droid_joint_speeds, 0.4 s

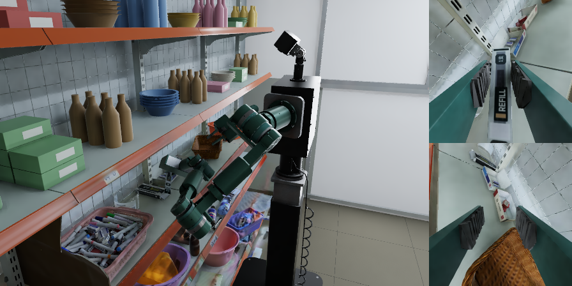R joints 106 -82 -80 -117 -138 -80 113, 446 -234 153, 59 65 -48, 77 -29 56, 43. L joints 58 44 -28 -121 -2 51 -25, 455 239 156, 68 -53 -51, -73 -49 -47, 26. Camera -225 1396 779, 35 -87 -34, -93 -37 0

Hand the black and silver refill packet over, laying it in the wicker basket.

[0.06, -0.07, -0.15, 0.01, -0.13, -0.01, 0.00, 0.46, -0.09, 0.15, 0.06, 0.02, -0.03, 0.10, 0.13, 1.00]
